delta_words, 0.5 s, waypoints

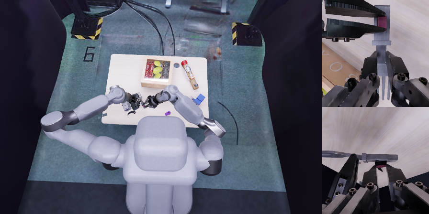R -120 1294 421, -62 78 -3, 51 38 -77, 15. L -140 1295 459, 40 89 20, -84 45 -30, 13. Camera 1374, 0 95 30, 100 0 0

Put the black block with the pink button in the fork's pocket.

R down 3 near 2 tipnear 4 tipleft 3 close 15 L right 0 close 13
